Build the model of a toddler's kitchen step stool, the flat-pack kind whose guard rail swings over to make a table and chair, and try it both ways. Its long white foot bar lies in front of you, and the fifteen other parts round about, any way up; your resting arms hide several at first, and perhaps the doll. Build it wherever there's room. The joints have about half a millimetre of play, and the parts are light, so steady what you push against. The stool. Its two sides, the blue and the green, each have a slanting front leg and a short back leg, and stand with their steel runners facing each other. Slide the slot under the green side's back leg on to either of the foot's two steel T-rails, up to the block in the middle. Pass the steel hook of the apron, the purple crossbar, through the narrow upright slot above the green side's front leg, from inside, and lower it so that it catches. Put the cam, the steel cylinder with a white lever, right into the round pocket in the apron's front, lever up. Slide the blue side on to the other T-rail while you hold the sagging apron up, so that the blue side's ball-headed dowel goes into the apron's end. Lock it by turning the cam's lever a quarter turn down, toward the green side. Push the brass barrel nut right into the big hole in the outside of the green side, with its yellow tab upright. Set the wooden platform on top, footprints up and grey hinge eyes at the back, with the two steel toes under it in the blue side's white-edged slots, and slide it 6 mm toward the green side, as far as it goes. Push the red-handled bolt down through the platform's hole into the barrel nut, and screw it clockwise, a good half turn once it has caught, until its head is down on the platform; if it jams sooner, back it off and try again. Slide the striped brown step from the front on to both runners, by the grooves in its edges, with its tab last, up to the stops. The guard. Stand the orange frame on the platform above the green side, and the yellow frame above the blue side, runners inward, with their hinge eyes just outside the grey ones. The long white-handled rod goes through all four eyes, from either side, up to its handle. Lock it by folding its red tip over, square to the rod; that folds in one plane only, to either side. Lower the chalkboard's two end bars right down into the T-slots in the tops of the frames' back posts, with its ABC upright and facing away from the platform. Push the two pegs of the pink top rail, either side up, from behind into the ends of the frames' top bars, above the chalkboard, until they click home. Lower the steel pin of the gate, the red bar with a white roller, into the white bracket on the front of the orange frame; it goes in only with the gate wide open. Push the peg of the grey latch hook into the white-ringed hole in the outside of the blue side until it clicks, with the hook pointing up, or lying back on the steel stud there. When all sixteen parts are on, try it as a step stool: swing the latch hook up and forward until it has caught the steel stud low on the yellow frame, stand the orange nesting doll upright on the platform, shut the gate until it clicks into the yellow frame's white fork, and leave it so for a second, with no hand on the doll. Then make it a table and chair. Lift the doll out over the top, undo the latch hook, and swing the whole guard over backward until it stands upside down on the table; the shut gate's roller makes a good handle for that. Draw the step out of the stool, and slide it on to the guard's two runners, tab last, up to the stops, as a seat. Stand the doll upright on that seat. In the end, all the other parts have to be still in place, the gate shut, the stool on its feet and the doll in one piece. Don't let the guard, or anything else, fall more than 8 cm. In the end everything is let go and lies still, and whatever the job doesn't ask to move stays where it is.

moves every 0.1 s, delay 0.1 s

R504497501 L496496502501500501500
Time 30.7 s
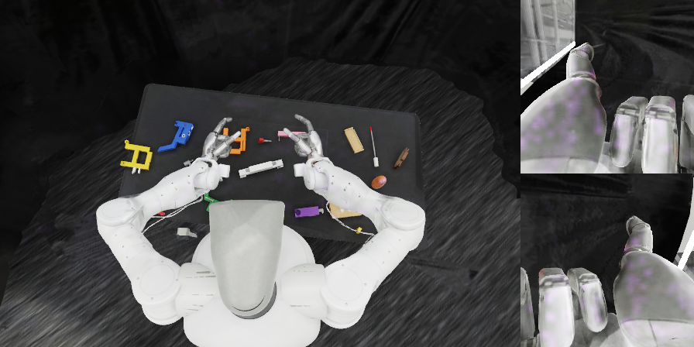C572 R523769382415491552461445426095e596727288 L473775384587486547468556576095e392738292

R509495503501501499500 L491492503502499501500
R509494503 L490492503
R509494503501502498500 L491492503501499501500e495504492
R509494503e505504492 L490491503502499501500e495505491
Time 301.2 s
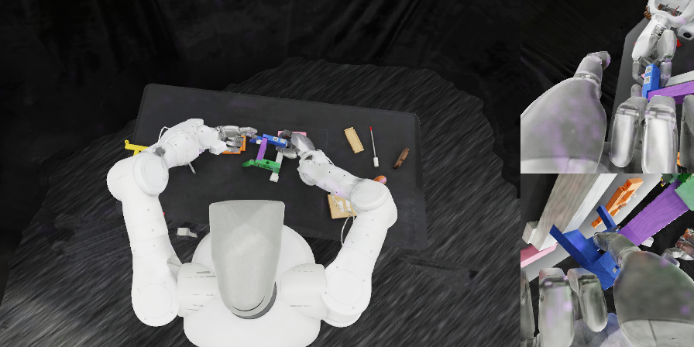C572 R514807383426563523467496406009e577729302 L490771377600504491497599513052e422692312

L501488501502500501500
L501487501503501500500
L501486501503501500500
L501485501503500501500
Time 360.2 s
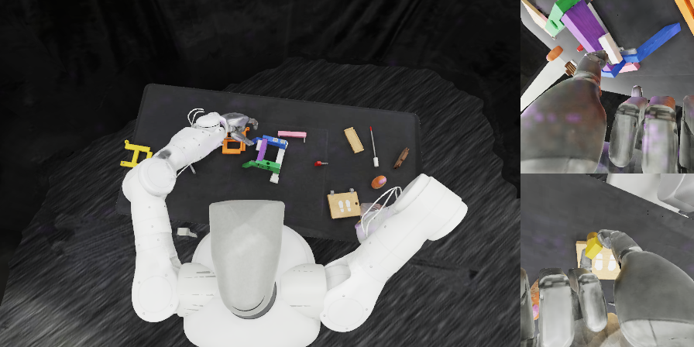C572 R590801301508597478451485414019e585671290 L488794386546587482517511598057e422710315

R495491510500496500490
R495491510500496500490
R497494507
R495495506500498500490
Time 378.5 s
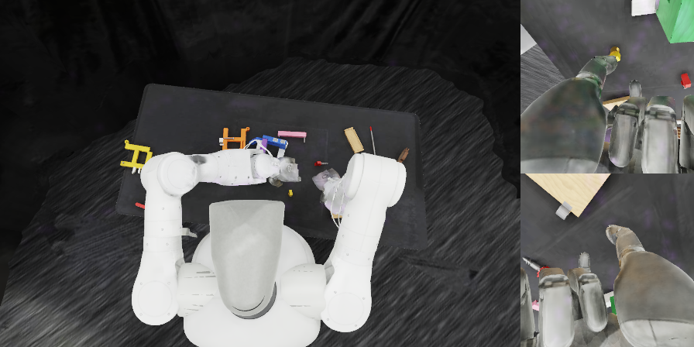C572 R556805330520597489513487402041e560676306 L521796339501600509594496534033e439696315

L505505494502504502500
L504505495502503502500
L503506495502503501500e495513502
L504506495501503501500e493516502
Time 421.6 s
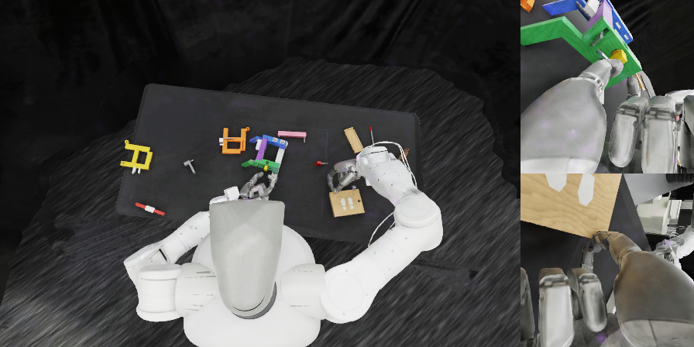C572 R567806334468566432516434427013e600713287 L502800347536483592592493462017e405771262

R498488504504500501490
R496487504506500501490
R496487504506500501490
R496487505505499501490
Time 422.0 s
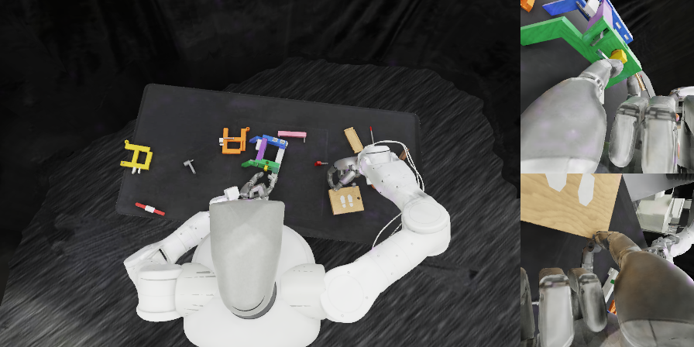C572 R566801335467571437517439423013e603709284 L502800347536483592592493462017e405771262

R496487505506499501490
R496487504506500501490
R496488505506500501490
R496488506507500501490
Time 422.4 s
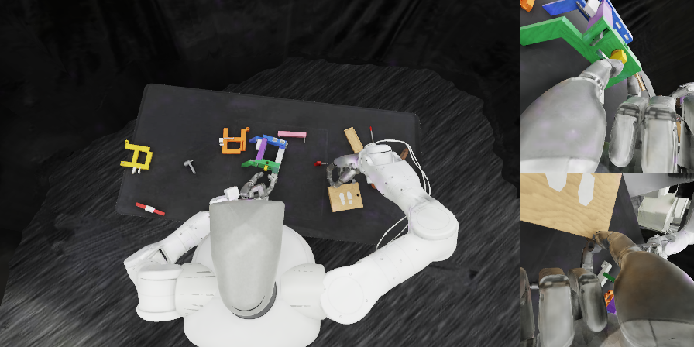C572 R564796337467575443519446418013e605707280 L502800347536483592592493462017e405771262

R495488506507500502490
R495488506507500502490
R495487505507500501490
R497491504505500501490
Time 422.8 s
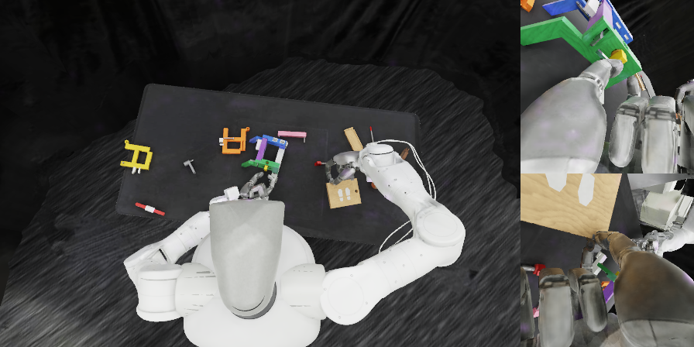C572 R562791339465580451520455413013e607705277 L502800347536483592592493462017e405771262

R497492505506500501490
R494490506508500502490
R494488506509500502490
R494489506508499502490
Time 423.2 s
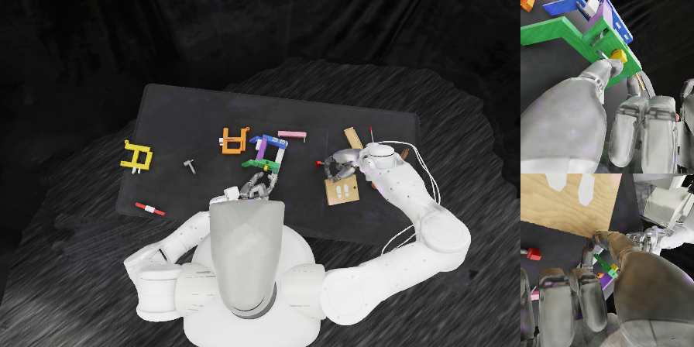C572 R560787341463583459521464409013e609704274 L502800347536483592592493462017e405771262

R496491505506500501490
R495491505507500502490
R494490507509500502490
R493490508510499502490
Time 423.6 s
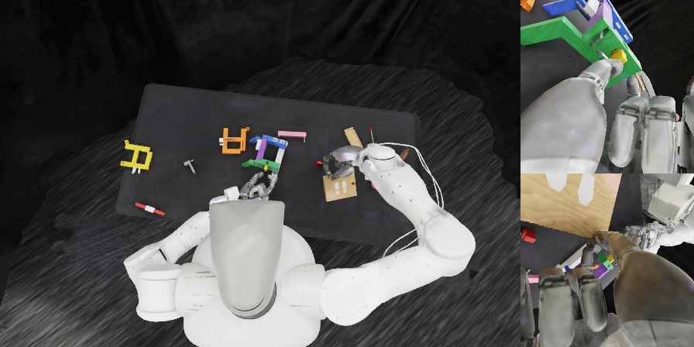C572 R558783344462587468522475406013e610704271 L502800347536483592592493462017e405771262

R493491507509499502490
R492491507510500502490
R492491508511500503490
R492492508511500503490
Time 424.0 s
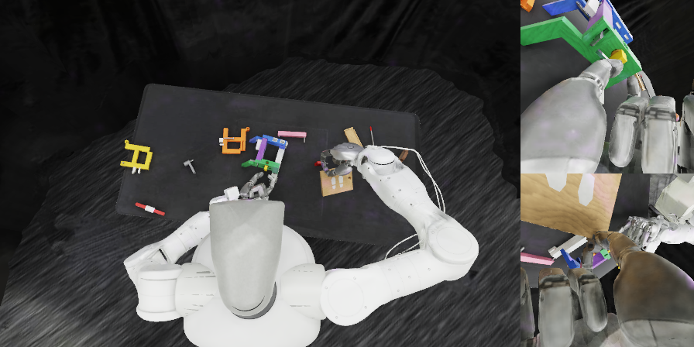C572 R555779347459589481523490403013e611704268 L502800347536483592592493462017e405771262

R494495506508500502490
R494495507509500502490
R492495508511499502490
R491495508512499503490
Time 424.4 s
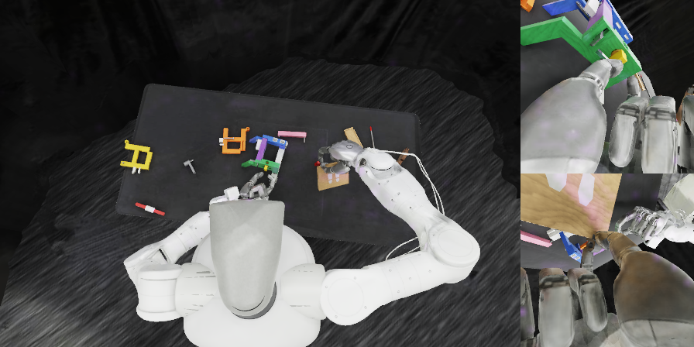C572 R552776350457590494524505403013e612704267 L502800347536483592592493462017e405771262

R491497509512500503490
R491498510513500503490
R491499509512499503490
R490501508512499503490
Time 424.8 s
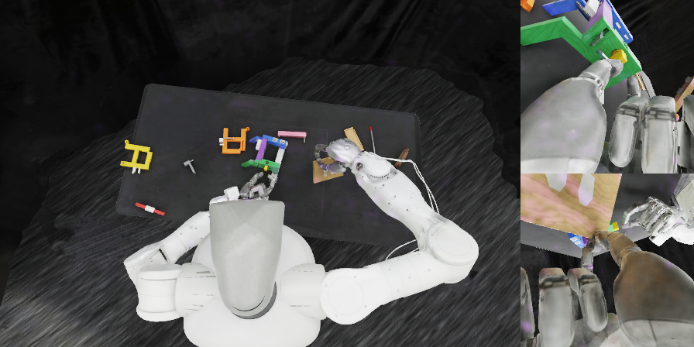C572 R548775354453588510525524406013e612705268 L502800347536483592592493462017e405771262

R490502509513500503490
R491503508511500503490
R491505508511500503490
R491506508512499503490
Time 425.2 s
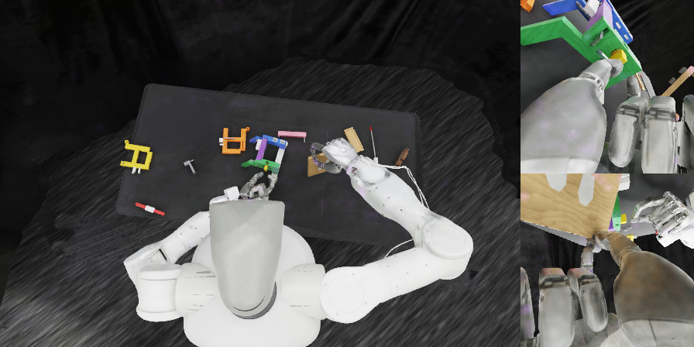C572 R545776358450583525524541412013e610707270 L502800347536483592592493462017e405771262

R491507508511499502490
R494504505506500501490
R495505505506500502490
R494508507509500503490
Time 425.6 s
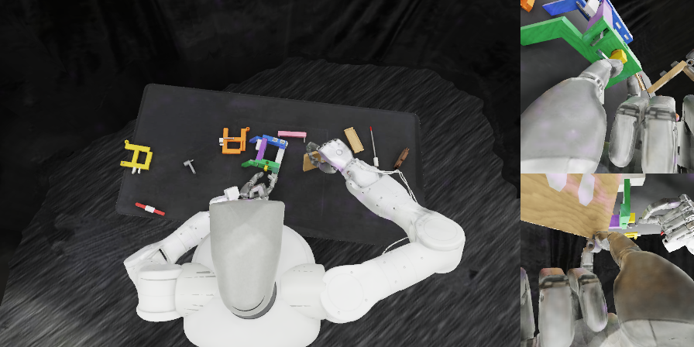C572 R542779360448577536524553419013e609710274 L502800347536483592592493462017e405771262

R492510507510499502490
R493508506509500502490e495516505
R494509504507500502490e495518503
R495511504506500502490
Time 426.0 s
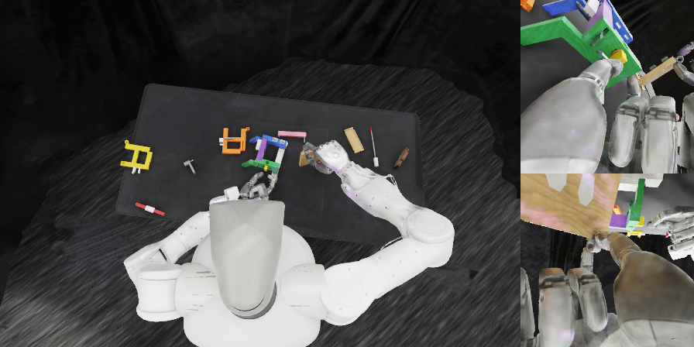C572 R539782363445571545523564427013e606716278 L502800347536483592592493462017e405771262

R495510504506500502490
R495509504505500501490
R496509504504500501490
R496508503504500501490e496519497
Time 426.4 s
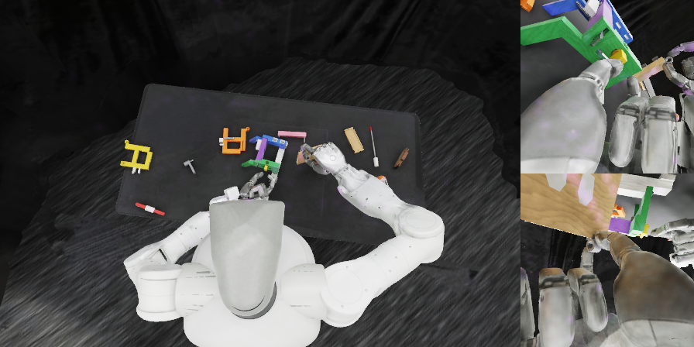C572 R538787365444566551522570432013e603721281 L502800347536483592592493462017e405771262

R497507502503500501490e498519494
R499507501
R498506501
R499505501501499501490
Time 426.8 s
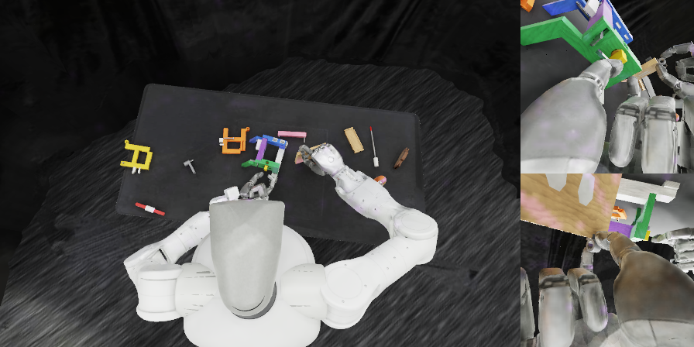C572 R537790366444564553521573434013e602727280 L502800347536483592592493462017e405771262

R499505500e499513494
R499504500502500500490e499515492
R500505500
R499503501
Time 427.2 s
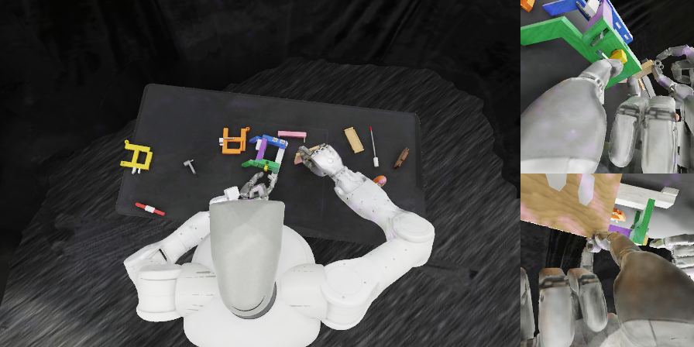C572 R536792366443563553522574436013e601731278 L502800347536483592592493462017e405771262

R499503501
R499503501e498511494
R499502501e499513492
R500503500
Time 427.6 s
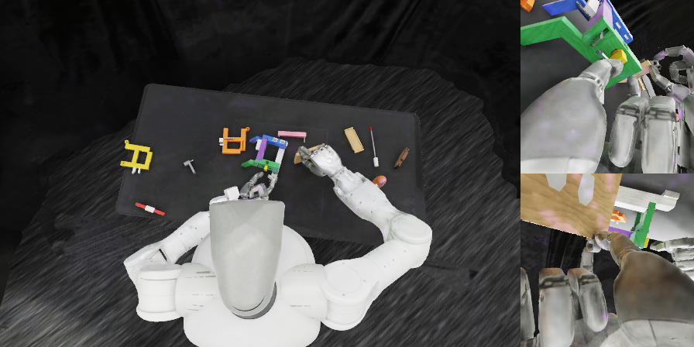C572 R536794366443563554521574436013e601733278 L502800347536483592592493462017e405771262

R500503500
R499503500
R499503500e498510494
R499503500e498512493
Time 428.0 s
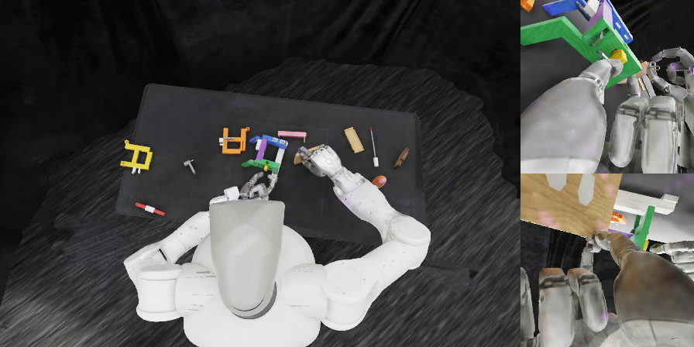C572 R536795366443563554521574436013e600735277 L502800347536483592592493462017e405771262

R500503500
R500502500
hold
hold
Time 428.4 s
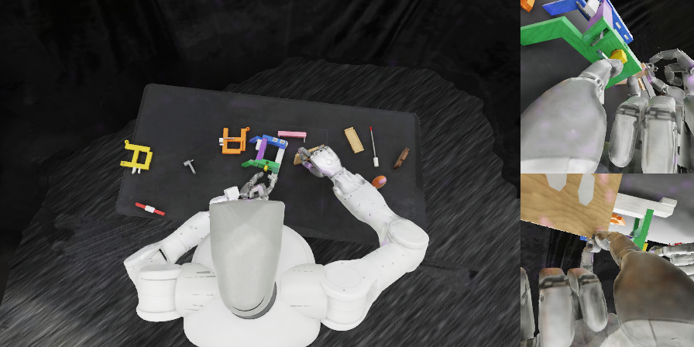C572 R536796366443563554521574436013e600738275 L502800347536483592592493462017e405771262

Re499506496
Re499506496
hold
hold
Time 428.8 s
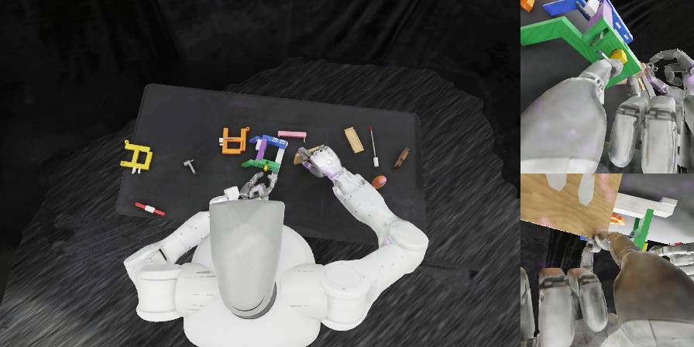C572 R536796366443563554521574436013e599739274 L502800347536483592592493462017e405771262

hold
hold
hold
R499501500501500501514
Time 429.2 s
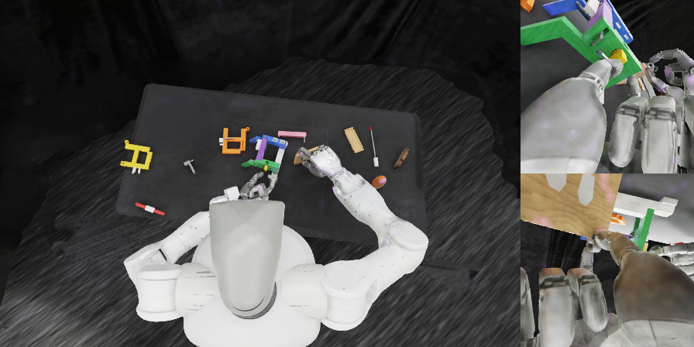C572 R536796366443562554521574436013e599739274 L502800347536483592592493462017e405771262

R500501500501500501509
R500500500500500500506
hold
hold
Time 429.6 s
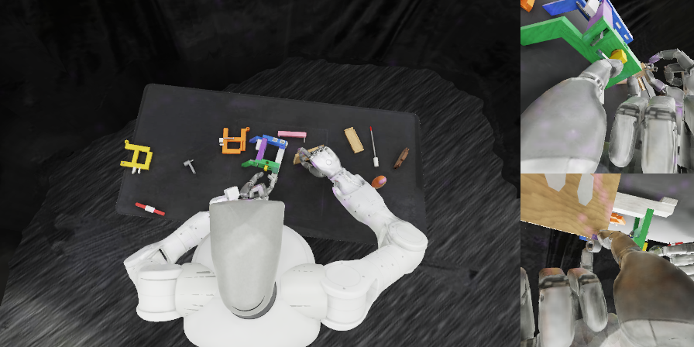C572 R536796366443562554521574437018e599740274 L502800347536483592592493462017e405771262

hold
R502500500500500500519
R503500500500500500519
R504500500500500500510
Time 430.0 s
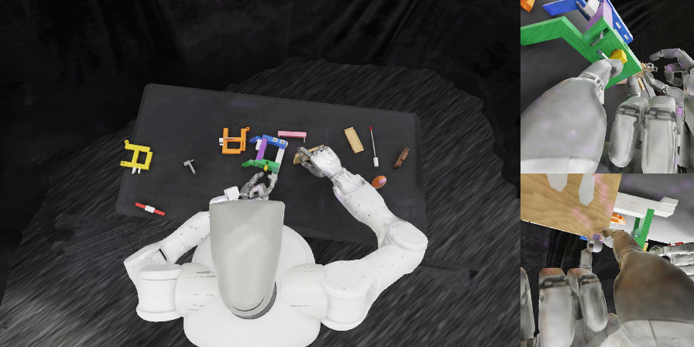C572 R536796366443562554521575437030e599740274 L502800347536483592592493462017e405771262

R504500499
R502501499e499508492
Re499509493
hold
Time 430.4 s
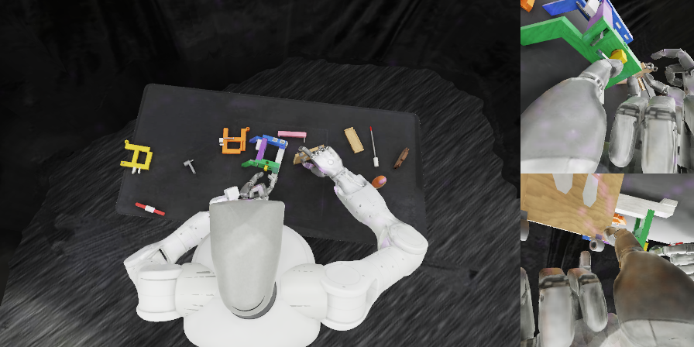C572 R538796366443562554521575437034e599741272 L502800347536483592592493462017e405771262

hold
hold
hold
hold
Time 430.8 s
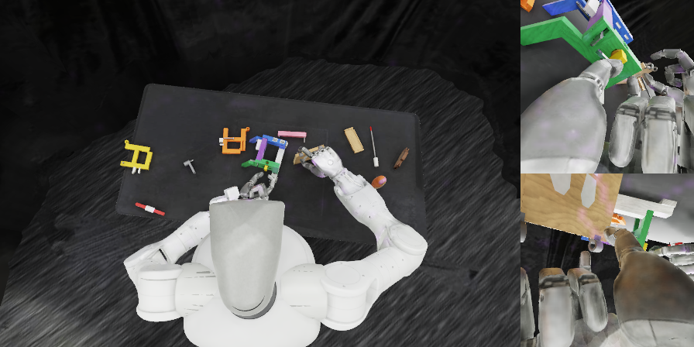C572 R538796366443562554521575437034e599741272 L502800347536483592592493462017e405771262

hold
hold
R501497499
R503493497
R506490496
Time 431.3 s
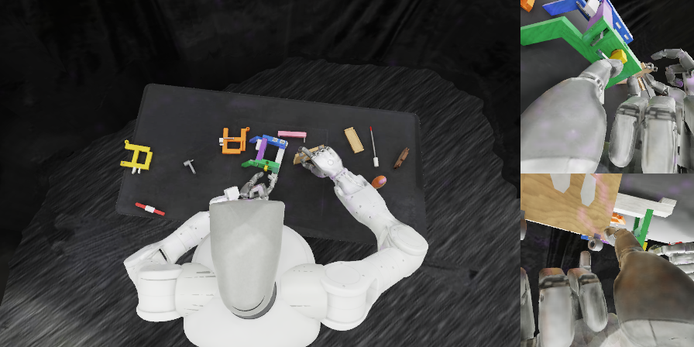C572 R538795366443562554521575437034e600741271 L502800347536483592592493462017e405771262

R506489496
R506488496e507498488
R505492497e504502489
R506494497497501497500
